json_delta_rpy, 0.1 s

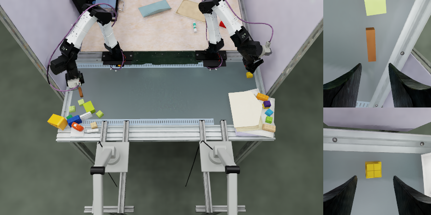R -154 -524 77, -9 -68 -73, -99 -3 15, 56. L -267 507 79, -41 -3 -91, -32 94 12, 41. Camera -1045 17 1318, 45 0 -89, -1 -100 -1

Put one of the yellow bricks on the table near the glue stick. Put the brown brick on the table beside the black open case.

{"right": {"position": {"x": 0.4, "y": 0.6, "z": -3.7}, "rotation": {"roll": 0.8, "pitch": -0.6, "yaw": -0.2}, "grip": 0.63}, "left": {"position": {"x": 2.0, "y": -0.4, "z": -5.4}, "rotation": {"roll": -0.4, "pitch": -0.8, "yaw": -0.3}, "grip": 0.44}}
